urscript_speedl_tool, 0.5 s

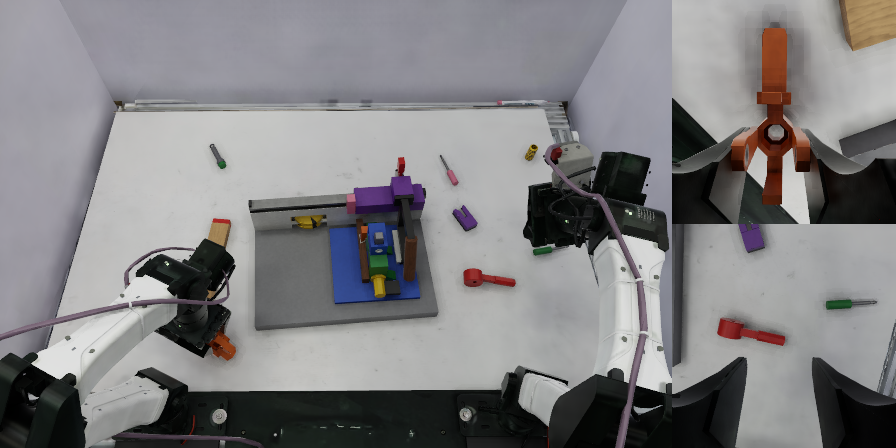R 357 748 445, -13 76 64, 98 1 19, 49. L -234 901 297, -18 98 8, 44 1 90, 40. Camera 954, 0 86 52, 100 0 0

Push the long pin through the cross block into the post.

speedl(in_tool([0.000, 0.000, 0.000, 0.00, 0.00, 0.00]), a=5) # right
rq_move(110) # right
speedl(in_tool([0.013, 0.003, -0.067, -0.01, -0.02, 0.03]), a=5) # left
rq_move(255) # left
